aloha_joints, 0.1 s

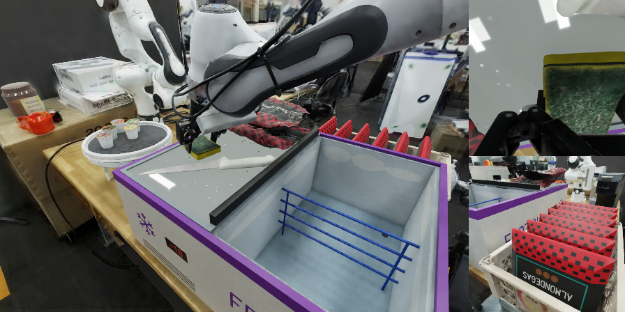R joints 37 48 -15 -66 0 132 32, 762 353 257, 35 -2 -94, 8 100 1, 72. Camera 258 629 553, 68 -53 -50, -62 -78 -1
[0.646, 0.836, -0.265, -1.160, 0.008, 2.297, 0.555, 0.82]

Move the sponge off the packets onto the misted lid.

[0.654, 0.830, -0.279, -1.171, 0.001, 2.314, 0.557, 1.00]
